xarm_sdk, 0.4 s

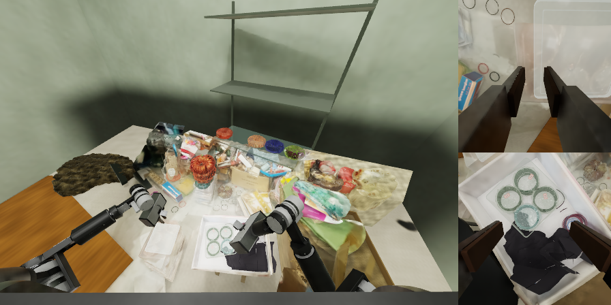R 415 -32 483, 26 33 -91, 78 -62 0, 70. L 566 370 328, 6 -10 -99, -99 14 -7, 19. Base. Camera 130 0 1172, 77 0 -63, 0 -100 0
right.set_servo_cartesian([415.4, -32.3, 482.8, -179.9, -25.0, 51.5])
right.set_gripper_position(808)
left.set_servo_cartesian([565.7, 369.8, 328.1, -175.8, -5.4, -98.4])
left.set_gripper_position(220)
base.move(0.0, 0.0, 0.0)

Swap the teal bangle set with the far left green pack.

right.set_servo_cartesian([417.5, -25.1, 469.5, -180.4, -25.1, 51.8])
right.set_gripper_position(790)
left.set_servo_cartesian([546.4, 311.6, 402.8, -177.7, -9.7, -104.8])
left.set_gripper_position(483)
